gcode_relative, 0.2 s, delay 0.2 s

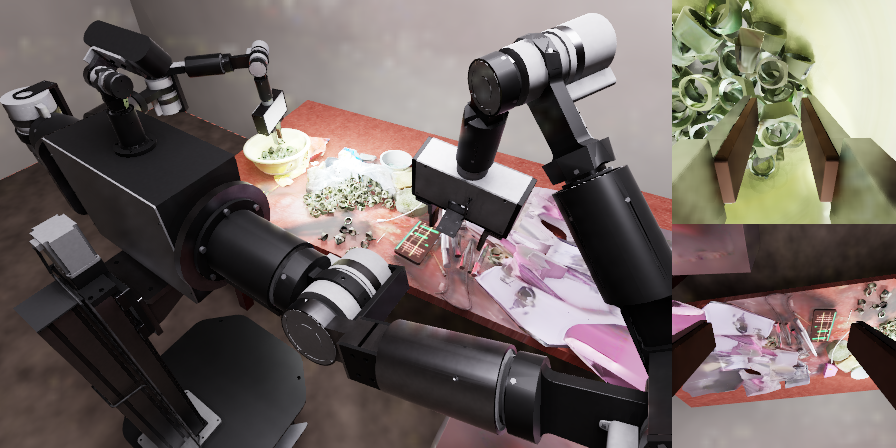R 187 -534 434, 31 3 -95, 3 100 4, 74. L 611 259 97, 21 4 -98, 96 19 21, 22. Camera -273 -624 872, 58 41 -70, 58 -82 0

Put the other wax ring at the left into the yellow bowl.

T2 G91 G1 X2.0 Y0.1 Z-8.4 A0.0 B0.0 C0.0 S0.0
